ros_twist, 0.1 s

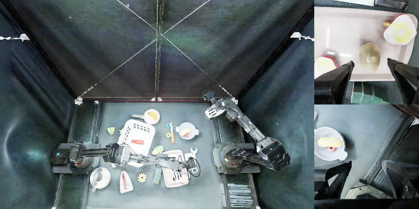R 230 -336 202, 13 7 -99, 51 -86 1, 54. L -85 -108 51, -1 -12 -99, -97 -26 4, 56. Camera -227 25 1247, 45 -2 -89, 0 -100 2

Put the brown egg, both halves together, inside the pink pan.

right_twist: {linear: {x: 0.000, y: 0.000, z: 0.000}, angular: {x: 0.00, y: 0.00, z: 0.00}}
right_gripper: {position: 0.054}
left_twist: {linear: {x: 0.000, y: -0.001, z: -0.015}, angular: {x: 0.00, y: 0.00, z: 0.00}}
left_gripper: {position: 0.056}
